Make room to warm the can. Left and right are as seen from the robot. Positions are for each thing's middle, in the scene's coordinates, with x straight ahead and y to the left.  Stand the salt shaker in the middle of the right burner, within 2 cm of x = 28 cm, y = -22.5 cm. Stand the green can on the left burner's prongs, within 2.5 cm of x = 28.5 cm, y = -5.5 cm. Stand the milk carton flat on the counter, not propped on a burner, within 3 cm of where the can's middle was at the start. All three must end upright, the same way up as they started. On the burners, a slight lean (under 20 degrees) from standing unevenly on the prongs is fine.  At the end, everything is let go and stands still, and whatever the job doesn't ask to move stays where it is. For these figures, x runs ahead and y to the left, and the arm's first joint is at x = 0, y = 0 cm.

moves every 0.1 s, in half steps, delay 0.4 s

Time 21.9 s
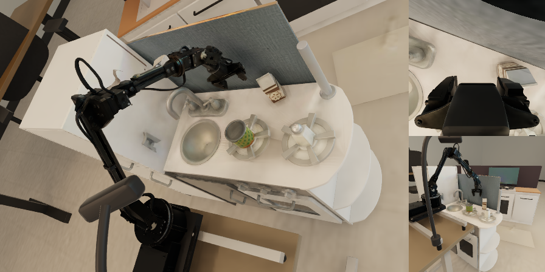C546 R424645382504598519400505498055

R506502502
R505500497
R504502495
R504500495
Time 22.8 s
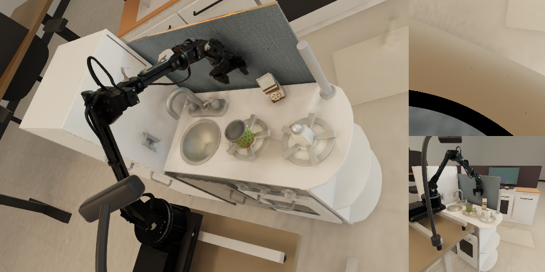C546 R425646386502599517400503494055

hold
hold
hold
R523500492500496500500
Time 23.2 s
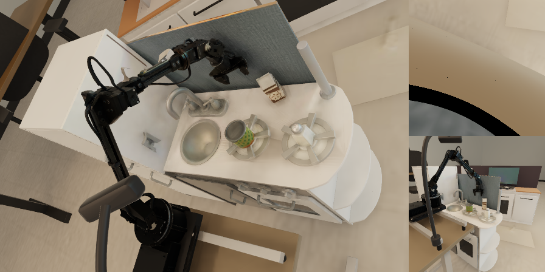C546 R425646386501599517400502494055

R544500484500494500500
R539500489
R534498489500500500500
R529500492
R531500495502498501500
R529500492
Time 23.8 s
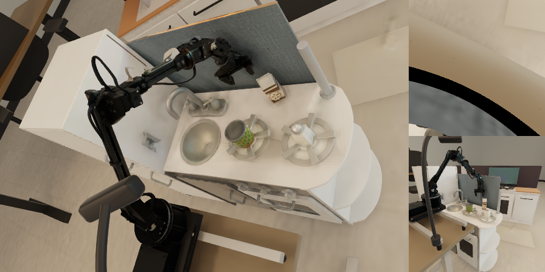C546 R431646383501599516400503491055

R518498497502500501500
R513498500
R513500500500498500500
R515498498
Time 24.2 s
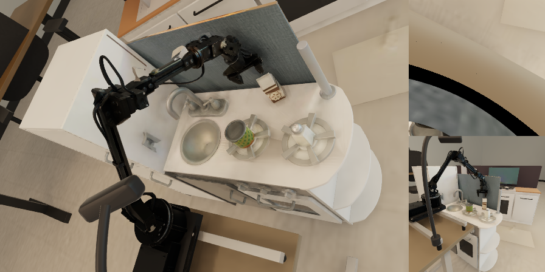C546 R436646381501599516401503488055

R516500496
R516500496502498501500
R514500496
R508498500
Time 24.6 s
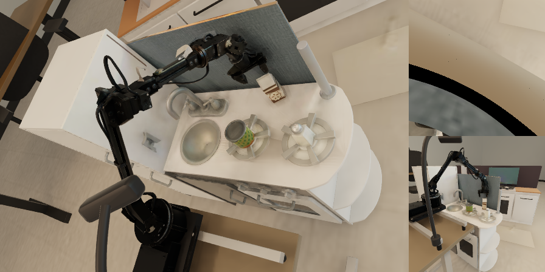C546 R439646380500599516401502487055

hold
hold
hold
hold
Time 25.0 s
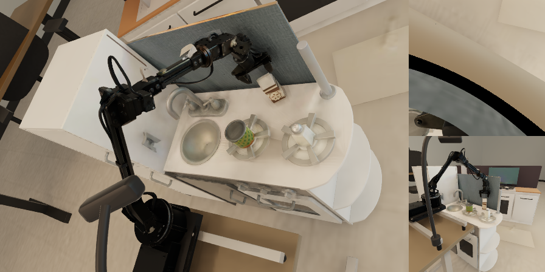C546 R441646379500599516401502486055

hold
hold
hold
R502520499
R502542499
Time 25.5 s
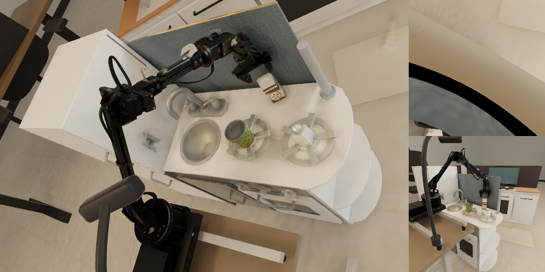C546 R441646380500599516401502486055

R501552496
R502546499
R502534501
R502526499
R504512501501500498494
R504502501501500498494
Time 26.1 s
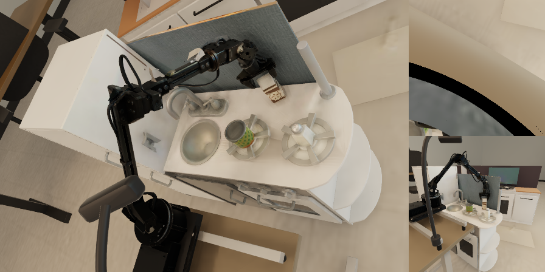C546 R441654379498599515401501486055

R504498501501500498488
R504500501501500498488
R504500501502500499488
R502500499501500498488
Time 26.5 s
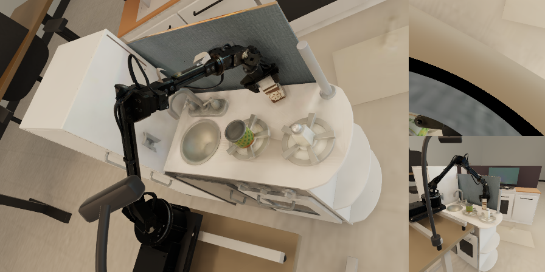C546 R441658379498599514401500486051

R502500501501500498488
R502500499501502498494
R502500501501500498494
R500478500500500500494
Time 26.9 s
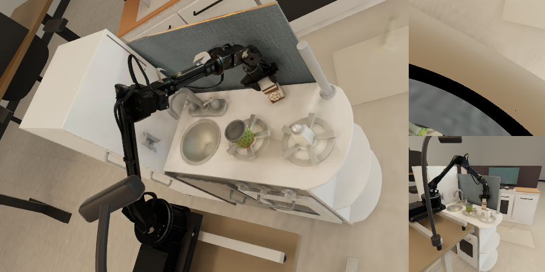C546 R441657379498599515401501486038

R500458500500500500504
R501444502
R500434500
R500458500
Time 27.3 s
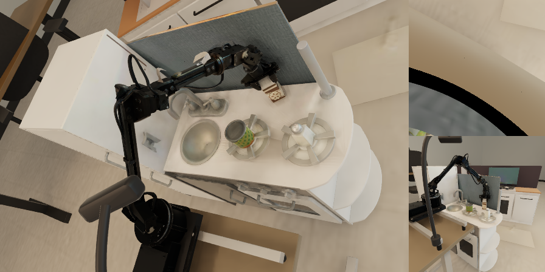C546 R441657380499599516401501486037

R502480501
R501496498
R499500496
R499500496
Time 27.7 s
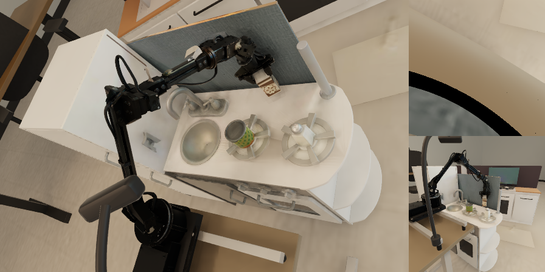C546 R441648380499599517401501485037

hold
hold
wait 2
R480502477
R464506458
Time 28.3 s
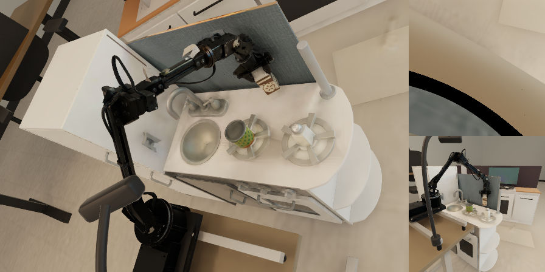C546 R441647380499599517401502485037

R465504463
R478514483
R488526492
R488532492
R489528495
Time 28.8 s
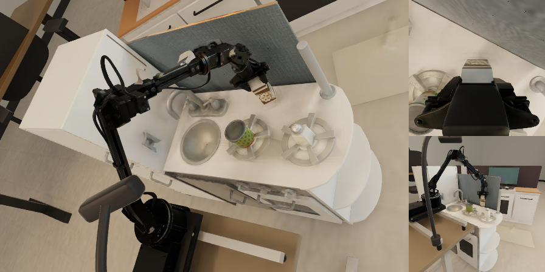C546 R437648373499599514401501487037

R489526495
R490518499
R493516502
R495518503
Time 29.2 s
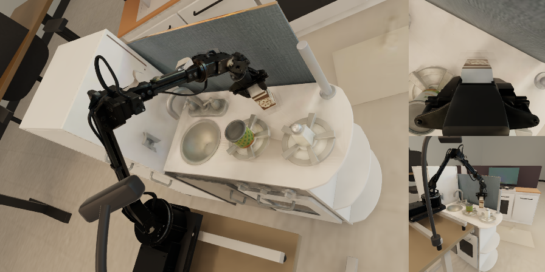C546 R436652371500599515401503487037

R493522502
R495522503
R493520504
R494514505502500501514
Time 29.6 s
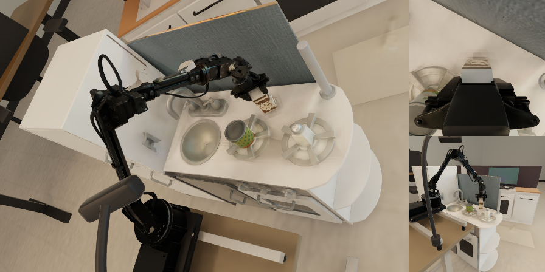C546 R435654370500599515401502487037

R494508505502500501512
R494504505502498501507
R494506505
R494506505
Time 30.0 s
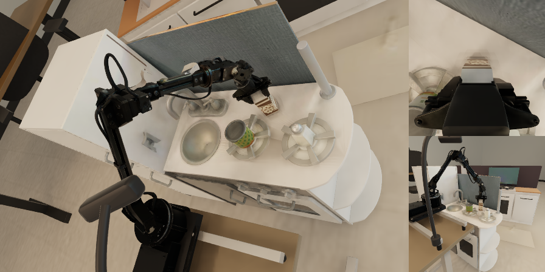C546 R435657370500599515401502487039

R497504503
R498502501
hold
hold
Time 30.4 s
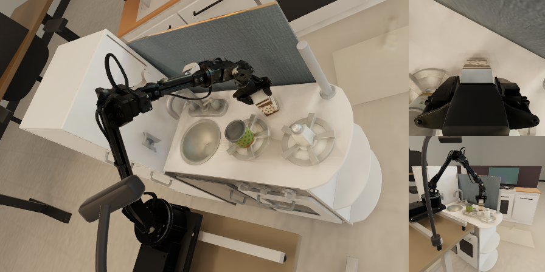C546 R435657370500599515401502487048

hold
hold
hold
hold
